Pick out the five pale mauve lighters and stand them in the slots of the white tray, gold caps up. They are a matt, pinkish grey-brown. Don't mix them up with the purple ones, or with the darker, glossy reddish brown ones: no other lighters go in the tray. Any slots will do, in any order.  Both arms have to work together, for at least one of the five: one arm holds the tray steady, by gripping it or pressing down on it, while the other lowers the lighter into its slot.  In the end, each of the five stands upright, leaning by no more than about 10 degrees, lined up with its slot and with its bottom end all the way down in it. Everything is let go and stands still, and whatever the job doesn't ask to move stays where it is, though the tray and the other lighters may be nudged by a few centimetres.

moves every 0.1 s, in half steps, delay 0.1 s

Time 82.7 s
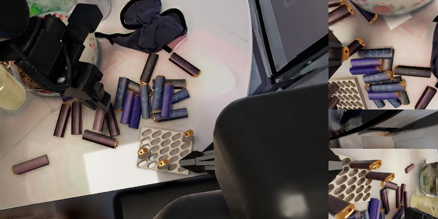C577 R510713270417556495494499600000e624652229 L468701298530593478589465472021e410603267

R508514497 L527482491509534482500
R508514497 L529482492510534480500
R508514497 L529484492510532480500
R508514497 L528484489509532482500
R508514497 L530486488509534482500
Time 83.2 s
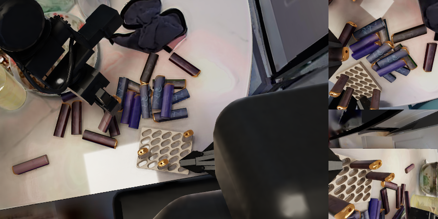C577 R510713270417556495494499600000e624652229 L474697296537589476570456444021e409603266

R508514497 L530484490509534482500
R508514497 L529486487509534482500
R508514497 L529488487509534482500
R508514497 L530488486509532482500
R508514497 L530488486509532482500
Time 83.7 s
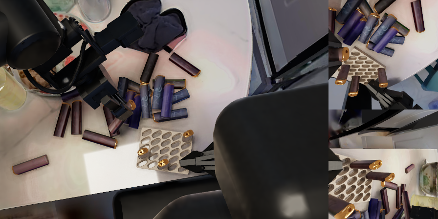C577 R510713270417556495494499600000e624652229 L481694294543585471541452422021e409602266

R508514497 L528490485509534482500
R508514497 L528492485509534482500
R508514497 L528492485509534482500
R508514497 L528494485509534482500
R508514497 L528496485509534482500
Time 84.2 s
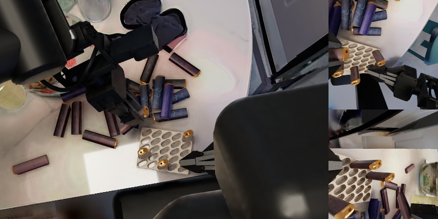C577 R510713270417556495494499600000e624652229 L488692291547581465508456410021e409602265

R508514497 L526496484507536481500
R508514497 L523498485507536481500
R508514497 L522500487507534481500
R508514497 L521502484507534481500
R508514497 L521504486506534483500
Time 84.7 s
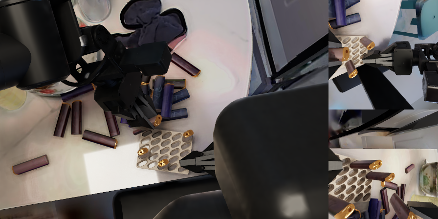C577 R510713270417556495494499600000e624652229 L494691287548576457473466410021e410603267

R508514497 L518504487504534482500
R508514497 L518504487505534480500
R508514497 L516508486505532480500
R508514497 L516510486504534482500
R508514497 L515512487504534482500
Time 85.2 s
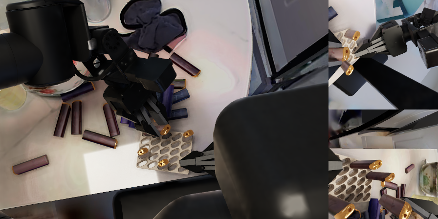C577 R510713270417556495494499600000e624652229 L498692284546571447442478421021e414607271

R508514497 L515512487505534480500
R508514497 L513516487504534479500
R508514497 L513518488503534481500
R508514497 L509520491503524486500
R508514497 L508518493502516492500
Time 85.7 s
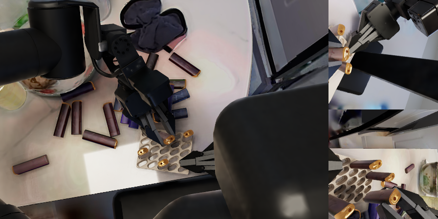C577 R510713270417556495494499600000e624652229 L501695281541566437420493441021e420613277

R508514497 L505516494501510494500
R508514497 L506512496500508496500
R508514497 L504510497500508496500
R508514497 L506508496502508496500
R508514497 L504510496502508496500
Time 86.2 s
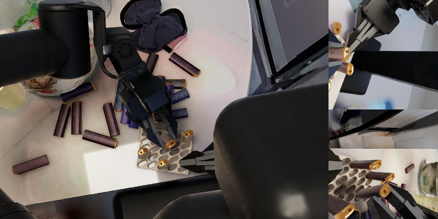C577 R510713270417556495494499600000e624652229 L501698279539565434415498448021e424616279

R508514497 L506510496500508496500
R508514497 L505508498
R508514497 L504502500
R508514497 L503500499
R508514497
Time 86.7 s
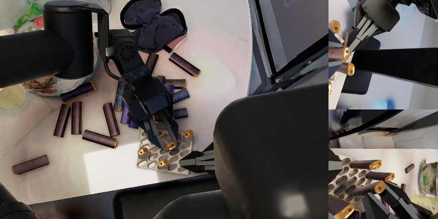C577 R510713270417556495494499600000e624652229 L502700279538564433413500451021e425618280

R508514497
R508514497
R508514497
R508514497
R508514497
R508514497
R508514497
R508514497
R508514497
R508514497
R508514497 L497508501499500497500
R508514497 L496518500498502495500
R508514497 L498520499
R508514497 L501516498
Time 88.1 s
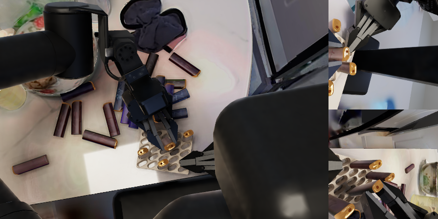C577 R510713270417556495494499600000e624652229 L502702279538563432412501452021e427620280

R508514497 L503508499498498499500
R508514497 L503506499495498497500
R508514497 L501504503486500493500
R508514497 L497504505479500489500
R508514497 L496506509475498487500
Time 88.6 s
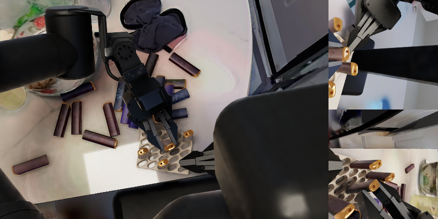C577 R510713270417556495494499600000e624652229 L502703279540556428412501452021e431624281

R508514497 L496506509473498487500
R508514497 L496508509475498487500
R508514497 L496510507480498490500
R508514497 L499510506484498492500
R508514497 L501506503491498496500
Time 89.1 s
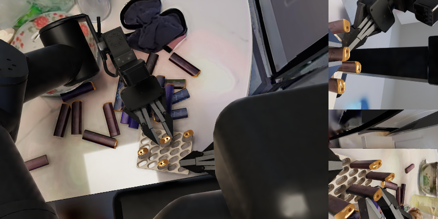C577 R510713270417556495494499600000e624652229 L500704281545536418412501452021e441636280

R508514497 L502508501
R508514497 L501506503
R508514497 L501506503
R508514497 L502506501e516500508
R508514497 Le512498508
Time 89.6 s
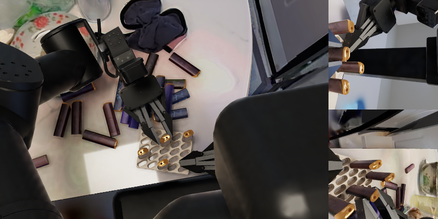C577 R510713270417556495494499600000e624652229 L500706282546533418413501451021e445639279

R508514497
R508514497
R508514497
R508514497
R508514497
R508514497
R508514497
R508514497
R508514497
R508514497
R508514497
R508514497
R508514497 L500500500500500500514
R508514497 L500500500500500500513
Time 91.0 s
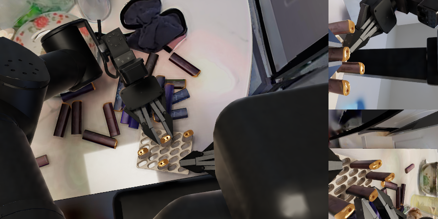C577 R510713270417556495494499600000e624652229 L500706282546533418413501451022e446639280

R508514497 L499500502500500500511
R508514497 L499498502
R508514497 L495480506
R508514497 L489462513503502499500
R508514497 L470448519515508501500e457428532
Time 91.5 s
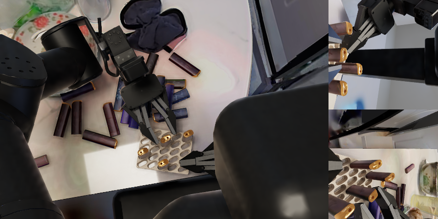C577 R510713270417556495494499600000e624652229 L500703282546533418413501451033e444636281

R508514497 L459442520525514504500e451406536
R508514497 L449454517532520507500
R508514497 L453470510533518505500
R508514497 L458482504532518503500
R508514497 L459488502532518503500
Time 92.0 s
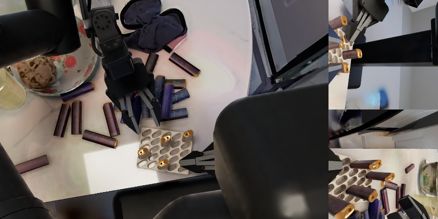C577 R510713270417556495494499600000e624652229 L491694285534554423407508465033e433618286

R508514497 L461492498533518501500
R508514497 L461496498534518499500
R508514497 L460498496534520499500
R508514497 L461500494532520498500
R508514497 L462502492530520497500
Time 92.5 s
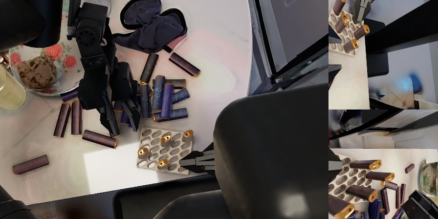C577 R510713270417556495494499600000e624652229 L480694284520575437402514486033e423608282

R508514497 L460504491530520497500
R508514497 L459504488531520496500
R508514497 L459506488531522496500
R508514497 L458506486530524495500
R508514497 L459506484528524494500
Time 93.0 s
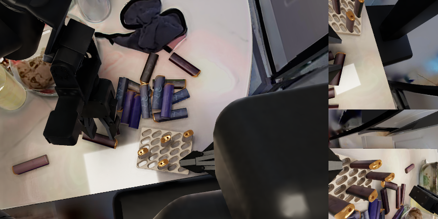C577 R510713270417556495494499600000e624652229 L469697282511590458402517510033e413605271

R508514497 L455508482526524493500
R508514497 L455508482526524493500
R508514497 L453508481524526492500
R508514497 L454508479524528492500
R508514497 L454508479523528494500
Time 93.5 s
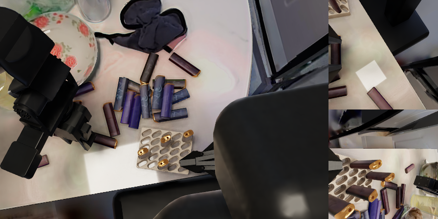C577 R510713270417556495494499600000e624652229 L457699279510597478409517537033e405603255

R508514497 L455508478521528493500
R508514497 L456506480519528494500
R508514497 L459506479516526495500
R508514497 L462506481514526494500
R508514497 L463506479514524494500
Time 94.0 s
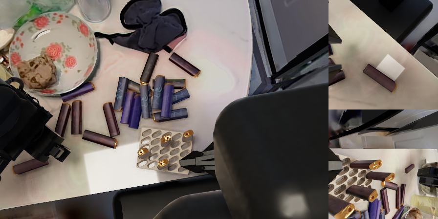C577 R510713270417556495494499600000e624652229 L445702275512599494423513562033e400600237

R508514497 L464506478513524496500
R508514497 L465508476512526495500
R508514497 L462510477512528495500
R508514497 L459510475512528495500
R508514497 L475508479506516496500
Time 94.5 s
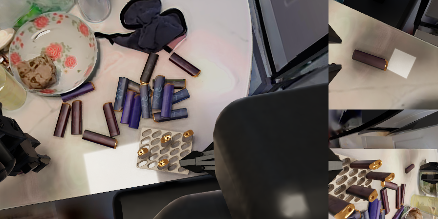C577 R510713270417556495494499600000e624652229 L436703273517598504442507581033e399597219

R508514497 L475508479505514498500
R508514497 L472508488508520497500
R508514497 L469510482505516498500
R508514497 L478506487503510499500
R508514497 L481508488502508501500
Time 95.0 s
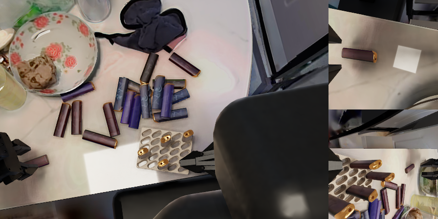C577 R510713270417556495494499600000e624652229 L430705270521598507456503590033e401593209

R508514497 L483508494502508501500
R508514497 L486508493503508499500
R508514497 L486508493503506499500
R508514497 L485508490500506500500
R508514497 L486506493500506500500
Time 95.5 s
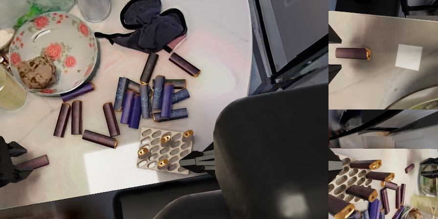C577 R510713270417556495494499600000e624652229 L428707269523597508463501593033e402592208

R508514497 L487506494502506501500
R508514497 L489504495
R508514497 L492504494
R508514497 L495502497
R508514497 L495500497
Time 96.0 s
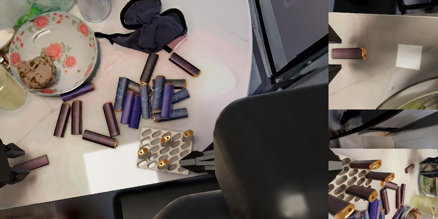C577 R510713270417556495494499600000e624652229 L426708268523597508467501594033e402592208

R508514497 L496500498
R508514497 L496500498
R508514497 L496500498
R508514497 L496500498
R508514497 L496500498
R508514497 L496500498
R508514497
R508514497
R508514497
R508514497
R508514497 L499520502e496508513
R508514497 L502558501501498498500e491524540
R508514497 L506570496e489530548
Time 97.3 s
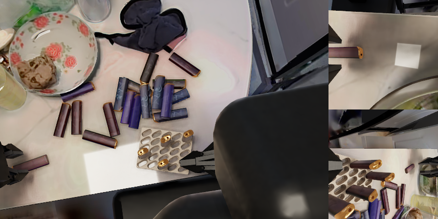C577 R510713270417556495494499600000e624652229 L425711269522597509466499594033e401592208

R508514497 L504542493e495518529
R508514497 L504512497
R508514497 L504502502
R508514497 L505502503
R508514497 L505502503
R508514497 L504502502
R508514497
R508514497
R508514497 L504500502
R508514497 L504500502
R508514497 L504500502
R508514497 L504500502
R508514497
R508514497
R508514497
R508514497
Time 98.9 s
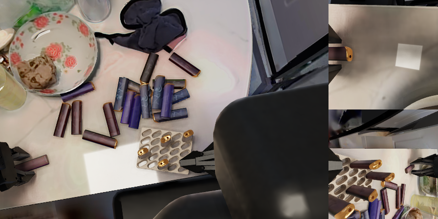C577 R510713270417556495494499600000e624652229 L426718268523597508466500594033e400596214

R508514497
R508514497 L500500500500500500494
R508514497 L500500500500500500494
R508514497 L500500500500500500487
R508514497 L500500500500500500487
R508514497 L500500500500500500487
R508514497 L500500500500500500488
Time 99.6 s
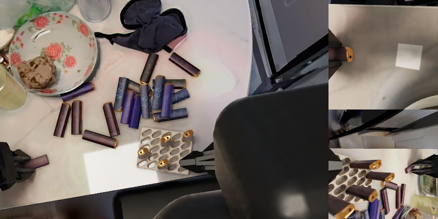C577 R510713270417556495494499600000e624652229 L426718268523597508466500594021e400596214

R508514497 L500500500500500500494
R508514497 L500500500500500500494
R508514497 L503480499498498499494
R508514497 L504458500496494500504
R508514497 L510444507489482504500
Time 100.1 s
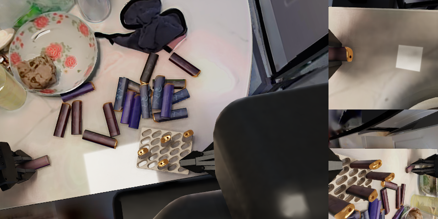C577 R510713270417556495494499600000e624652229 L427715268524597507465502594021e400596214

R508514497 L518442513483472507500
R508514497 L529450519481470506500
R508514497 L532460521481472506500
R508514497 L534468521481472506500
R508514497 L533472523482472504500
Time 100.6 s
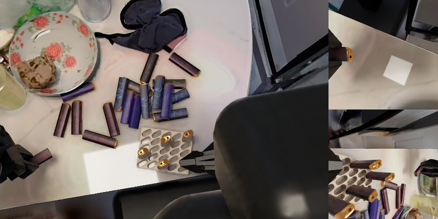C577 R510713270417556495494499600000e624652229 L432704268519598494441516579021e400596218

R508514497 L533478523482474504500
R508514497 L530480524481472506500
R508514497 L531482522479474505500
R508514497 L530484524480474504500
R508514497 L534488521479474505500
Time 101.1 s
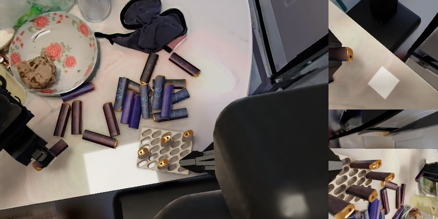C577 R510713270417556495494499600000e624652229 L443699271519596479423528558021e400600238

R508514497 L537490521479474505500
R508514497 L542492519478472504500
R508514497 L543492517475470505500
R508514497 L546494516474472507500
R508514497 L547496519474472507500
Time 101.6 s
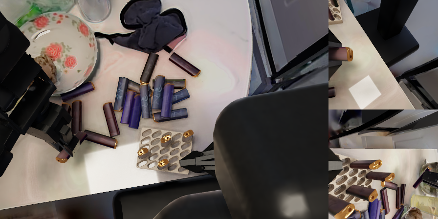C577 R510713270417556495494499600000e624652229 L455695275523591465411534530021e404603255

R508514497 L549496518474474507500
R508514497 L547498517473474509500e533492563
R508514497 L547498517472474511500e536490563
R508514497 L543500517473476513500
R508514497 L544502515474476512500
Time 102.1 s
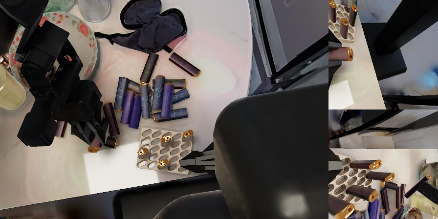C577 R510713270417556495494499600000e624652229 L469693280529582450405532498021e413603271

R508514497 L545502513472478511500
R508514497 L543504513471478513500
R508514497 L540508513471478513500
R508514497 L538512510471478513500
R508514497 L538514508470478514500
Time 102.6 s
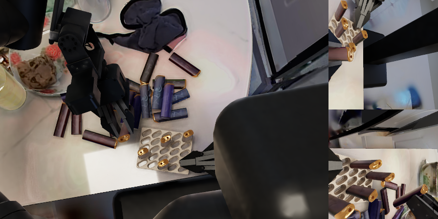C577 R510713270417556495494499600000e624652229 L482693284534570437406519471021e423605282

R508514497 L532520503471482513500
R508514497 L526522502478486509500
R508514497 L521522499482488509500
R508514497 L512514499488492505500
R508514497 L504514497495496502500
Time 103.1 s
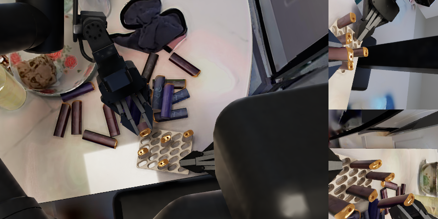C577 R510713270417556495494499600000e624652229 L490696285539559429411504455021e431611288

R508514497 L502516496496498503500
R508514497 L504514496495498502500
R508514497 L504512497
R508514497 L502512496
R508514497 L504510497497498501500
